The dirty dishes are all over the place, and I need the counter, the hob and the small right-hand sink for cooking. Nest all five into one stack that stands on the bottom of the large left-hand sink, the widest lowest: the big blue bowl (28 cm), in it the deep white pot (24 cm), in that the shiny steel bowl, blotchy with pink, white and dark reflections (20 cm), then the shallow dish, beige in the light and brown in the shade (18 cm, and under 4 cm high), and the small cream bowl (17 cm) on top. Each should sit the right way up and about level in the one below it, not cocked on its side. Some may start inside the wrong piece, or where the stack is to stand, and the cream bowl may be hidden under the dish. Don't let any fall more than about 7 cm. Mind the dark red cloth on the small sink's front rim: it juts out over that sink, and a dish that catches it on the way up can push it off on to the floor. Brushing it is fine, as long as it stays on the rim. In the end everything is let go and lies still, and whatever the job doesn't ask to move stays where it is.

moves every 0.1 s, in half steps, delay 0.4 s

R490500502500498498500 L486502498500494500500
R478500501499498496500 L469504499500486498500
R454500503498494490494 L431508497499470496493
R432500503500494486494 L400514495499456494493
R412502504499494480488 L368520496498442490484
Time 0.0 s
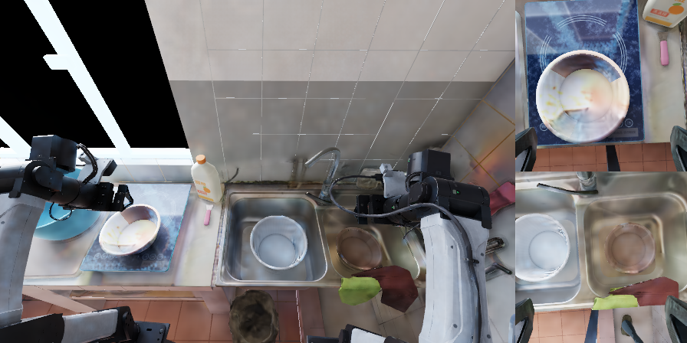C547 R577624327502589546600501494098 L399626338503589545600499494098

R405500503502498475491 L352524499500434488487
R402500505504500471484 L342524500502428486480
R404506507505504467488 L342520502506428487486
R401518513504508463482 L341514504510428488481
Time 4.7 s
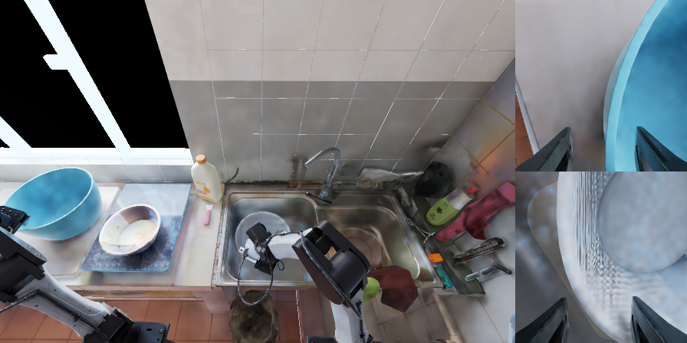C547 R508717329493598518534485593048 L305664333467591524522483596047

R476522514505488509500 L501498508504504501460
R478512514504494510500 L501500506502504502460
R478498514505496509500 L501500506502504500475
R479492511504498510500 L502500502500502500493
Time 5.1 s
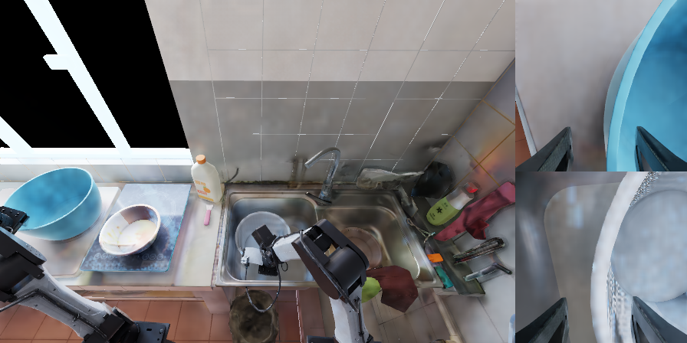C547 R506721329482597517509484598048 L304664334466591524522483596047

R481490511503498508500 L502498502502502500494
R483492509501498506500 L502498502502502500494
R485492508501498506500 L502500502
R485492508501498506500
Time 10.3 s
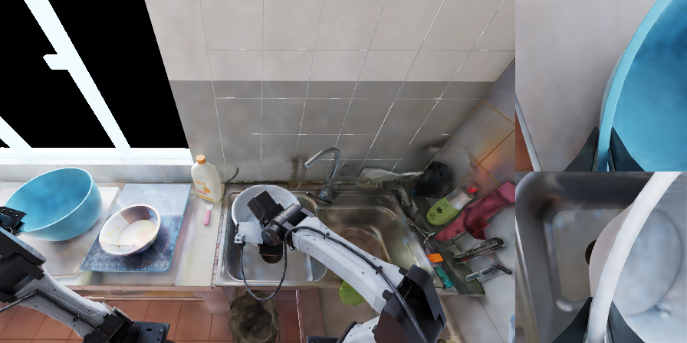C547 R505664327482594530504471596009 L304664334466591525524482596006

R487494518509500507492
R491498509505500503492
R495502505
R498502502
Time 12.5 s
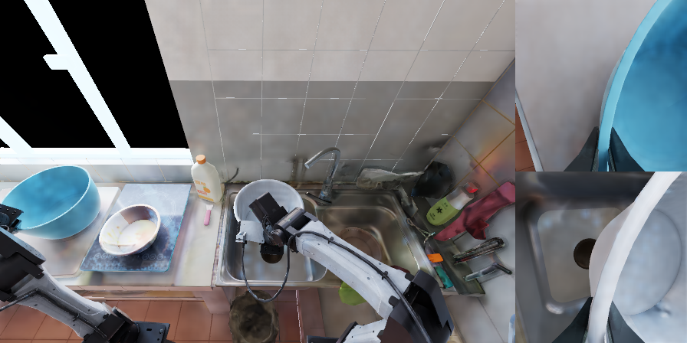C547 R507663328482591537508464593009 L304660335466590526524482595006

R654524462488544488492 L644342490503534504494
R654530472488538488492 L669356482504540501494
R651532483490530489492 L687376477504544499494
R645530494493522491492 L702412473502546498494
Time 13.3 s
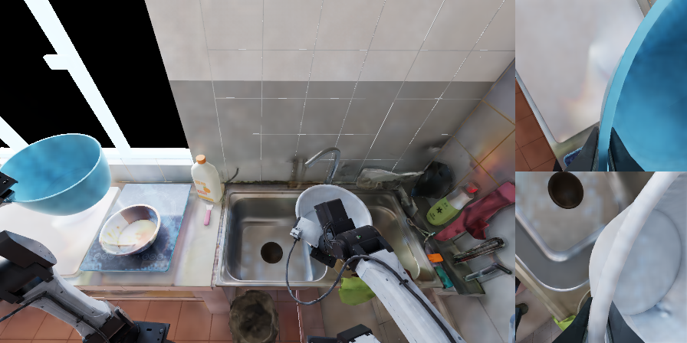C547 R549659322501590543549462579009 L329624339468588535545481587006

R580518544504498510492 L682508472496532499494
R549510543506494511492 L665512470496524503494
R527496544512492512492 L653514468497516505494
R503480544516490514492 L637520467499508506494
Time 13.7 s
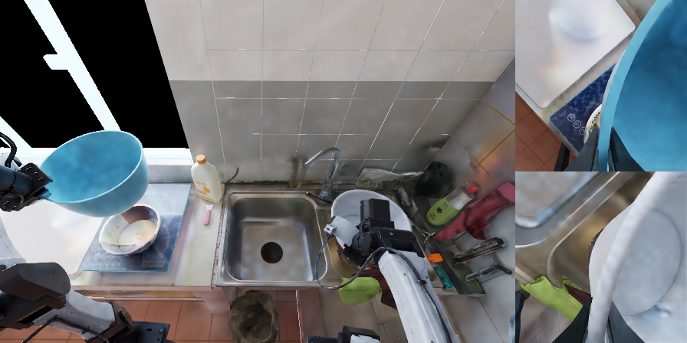C547 R574661322512591539560462571009 L361618338479588542566481573006

R491472546520490513492 L625522471499502506494
R487470545520490513492 L619530471499496506494
R486474539518494513492 L616532476501492506494
R487478534516496514492 L618542478502488502494
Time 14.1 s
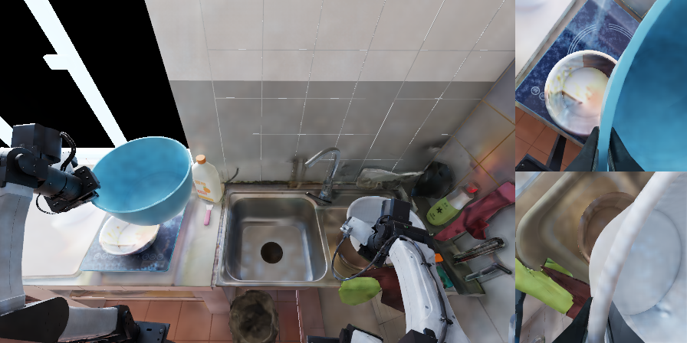C547 R586667322514594532563466570009 L393620338490589545581481556006

R487478532516496514492 L619550484502486500494
R486480528514496512492 L618564494502482498494
R486484524512496510492 L622572505503480495494
R489490518509498509492 L622580514509480493494
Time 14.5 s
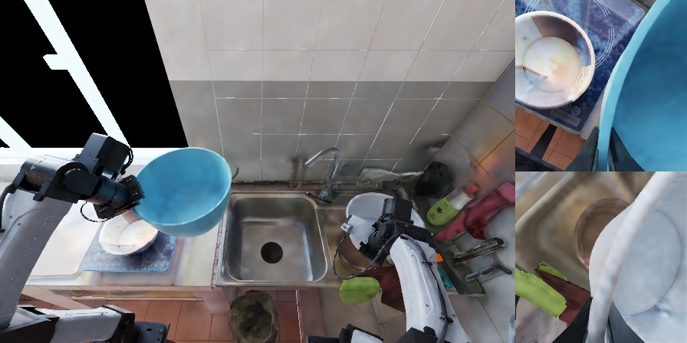C547 R586666324513593535560465571009 L419625334496590543587483546006

R490496514507498507492 L622580519513482490494
R495498509505500505492 L617588524515484490494
R499500508 L614592529517486491494
R501498508 L604604532517488493494
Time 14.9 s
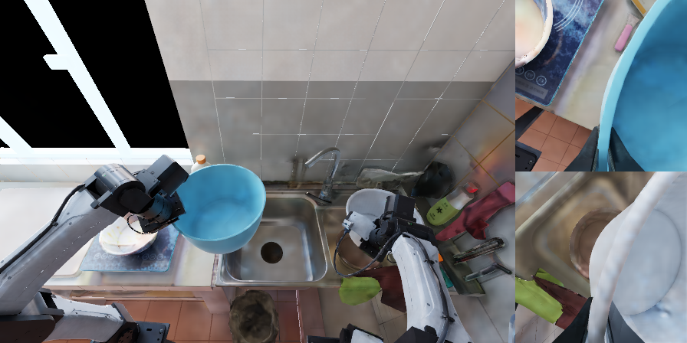C547 R585664327510592538561464571009 L443636329498594535588484546006

R503498506 L596612534520490497494
R505498505 L583622538522494501494
R505496505 L573628541523496505494
R503496506 L558632546525498506494
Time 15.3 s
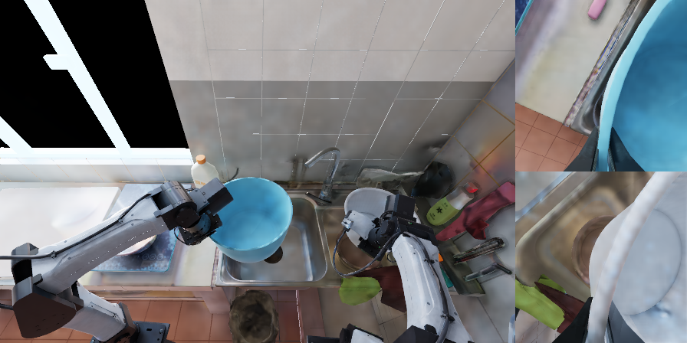C547 R584664327507592539561465571009 L463652328501595532586483549006

R503496508 L546632548528500508494
R501496508 L527614544528500508494
R501496508 L516594540527500506494
R501496508 L506556536527498504494
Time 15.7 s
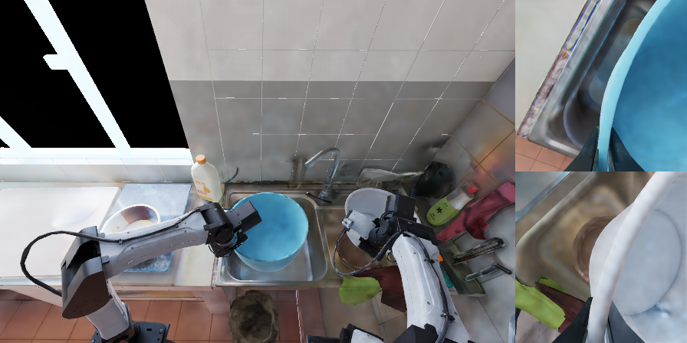C547 R584664327507592539562465570009 L478675329499595531586484549006

R501496508 L499528533527498502494
R501496508 L494504529525498504494
R503498506 L488494526523498505494
R503496506 L483494523519498507494
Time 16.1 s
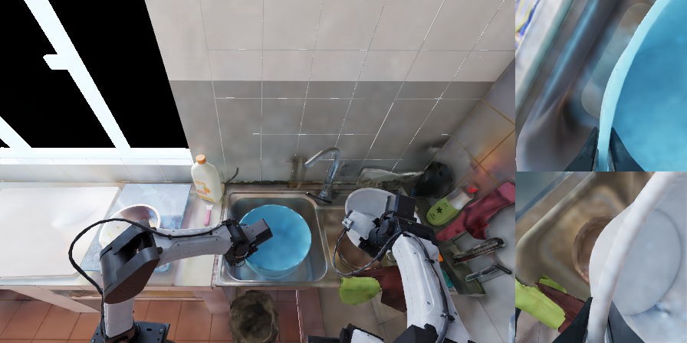C547 R584664327507592539562465570009 L483697331497594533587487548006

R503496508 L479494519518498509494
R501496508 L476496518518498511494
R503496508 L476496518518498511494
R503496506 L478494516516498510494
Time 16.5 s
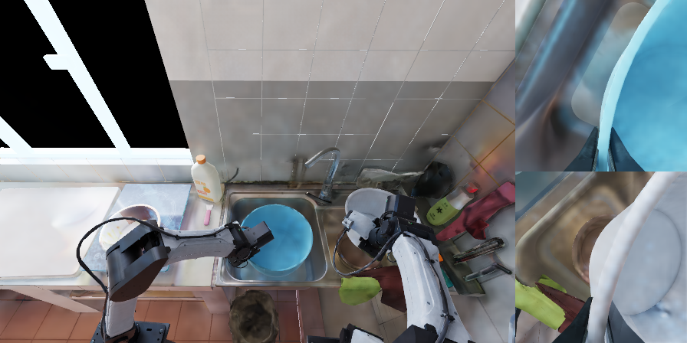C547 R584664327507592539562465570009 L486699333500593536586482547006

R503498506 L482492515513498508494
R503496508 L490490514511498504494
R503496508 L496488511509500503494
R503496508 L499490506506500501494
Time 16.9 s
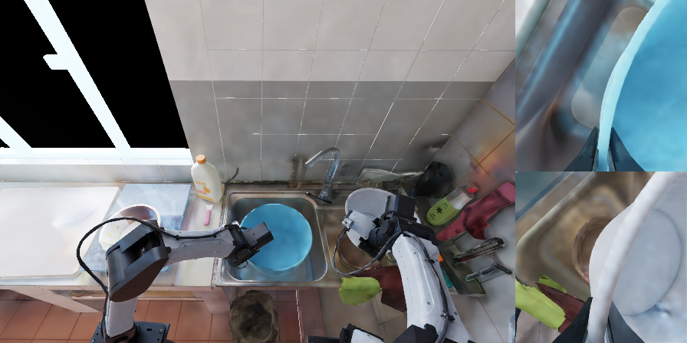C547 R584664327507592539562465570009 L485700334498593538587483547006

R503496508 L500492502
R503496508 L500494500
R503496506 L500494500
R501496506 L500494500
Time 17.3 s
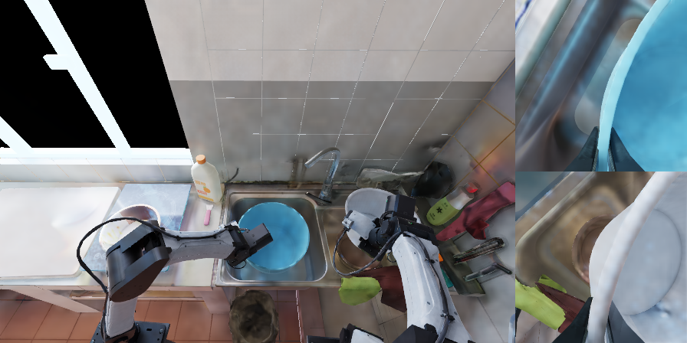C547 R584664327507592539562465570009 L483700335495591542587483547006

R503498508 L500494500
R503496508 L500494500
R503496506 L500496500
R503496508 L500496500
R503498508 L500496500
R503496508 L500496500
R503498506 L500496500
R501496506 L503504504
R501498506 L505514505
R503496508 L510536513
R503496506 L515558520
R503498506 L516580522498500498494
R501498508 L512600522
R503498506 L505594517494500503494
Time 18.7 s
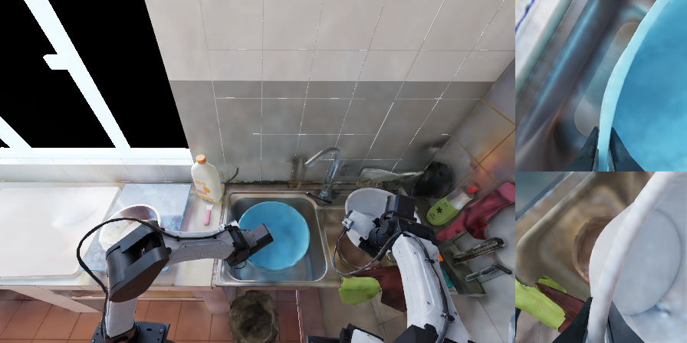C547 R584664327507592539562465570009 L483699335495590543587483546006

R503496506 L502580512
R503498506 L501562508
R501496508 L503552504
R503498508 L498546502
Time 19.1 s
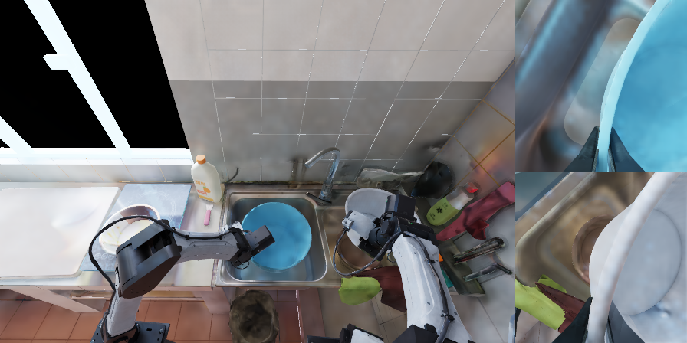C547 R584664327507592539562465570009 L486706338497590544587481545006

R503498508 L496546501494498503494
R503498506 L494546499492498503524
R503496508 L491544497492498503524
R503496508 L487546494491498505518
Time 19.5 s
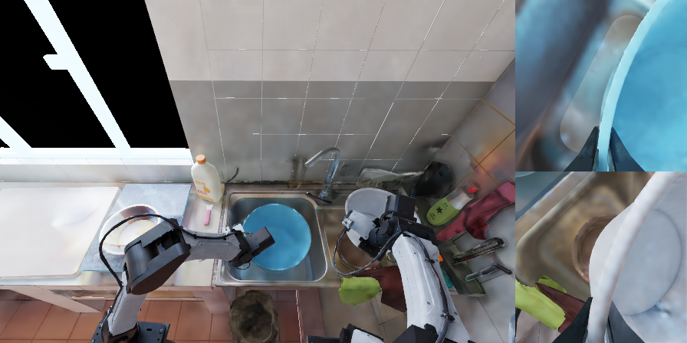C547 R584664327507592539562465570009 L487710339498589545587480545006

R503496508 L476548488488498512500
R503496508 L471550484486498514500
R503496508 L475544484488500512500
R503498508 L483528484489500510500
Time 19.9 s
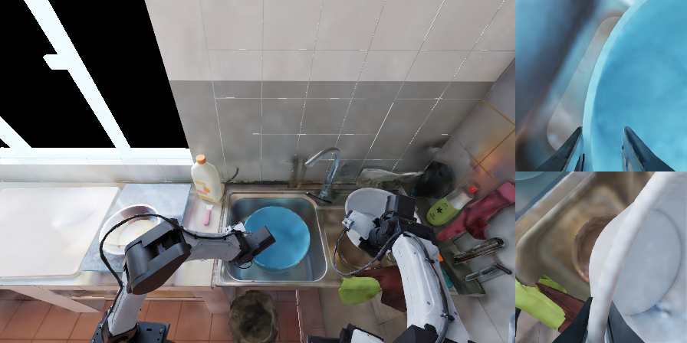C547 R584664327507592539562465570009 L489709341502588547586475544029

R503496508 L490512487493502505500
R489496506 L494500487492502503500
R477494506504502497492 L494494485494502503500
R444492503502506498492 L495474481
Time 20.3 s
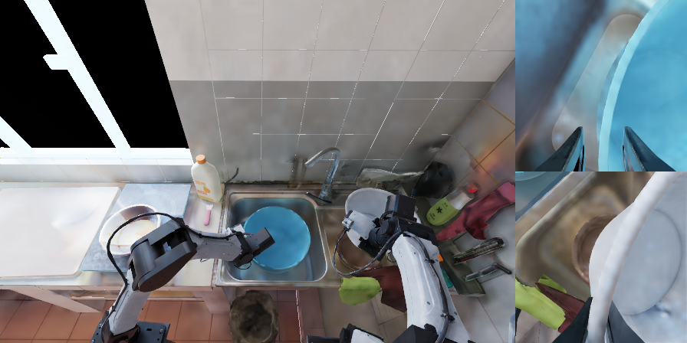C547 R584664327507592539562465570009 L487714341498589545586478546029

R417490499502510498492 L497452478
R389486491502516498492 L492420475
R377484479502524498492 L490388477
R379486464497530494492 L472362478500502498500
